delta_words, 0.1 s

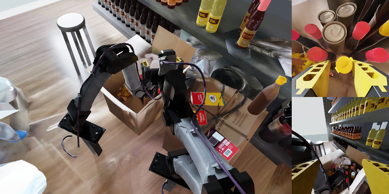R 51 459 489, -17 -3 98, 98 -1 17, 92. L 9 858 662, 19 74 65, 95 4 -31, 44. Camera 1094, 0 82 58, 100 0 0

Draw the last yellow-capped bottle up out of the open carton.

R right 1 down 30 away 1 tipnear 6 cw 1 tipright 1 open 1 L right 6 down 7 away 1 tipnear 1 cw 2 tipright 1 close 5
